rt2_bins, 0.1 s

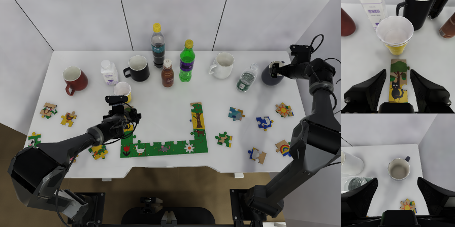R 493 -482 134, 57 -3 -82, -5 -100 0, 99. L 353 173 41, 58 3 -81, 6 -100 0, 59. Camera 0 -8 850, 39 -1 -92, -1 -100 0

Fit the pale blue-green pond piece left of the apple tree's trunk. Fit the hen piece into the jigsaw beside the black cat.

0 122 134 127 129 132 136 18 127 133 128 128 132 125 106
